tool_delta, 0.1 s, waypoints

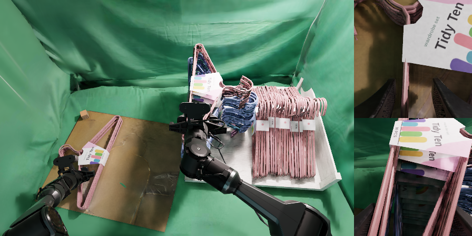R 19 603 394, 7 50 86, 100 1 -8, 69. L -460 873 323, -15 78 60, 98 2 22, 38. Camera 910, -7 84 54, 100 8 0

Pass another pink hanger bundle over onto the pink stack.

R500501502499500500459 L491507503495498502502
